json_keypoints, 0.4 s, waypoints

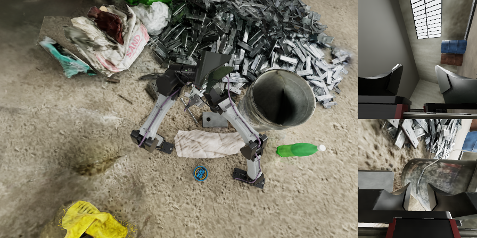R 377 -26 190, 72 -35 -60, 39 -51 77, 44. L 267 115 640, 3 -93 36, 32 -33 -89, 87. Camera -59 170 1058, 25 7 -97, 34 -94 2
{"right": {"points": [290.4, 15.8, 261.5, 364.6, -9.5, 165.3, 389.3, -42.2, 214.0]}, "left": {"points": [263.9, 227.2, 597.3, 284.6, 97.5, 592.4, 250.2, 132.6, 687.4]}}

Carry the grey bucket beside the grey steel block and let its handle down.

{"done": true}
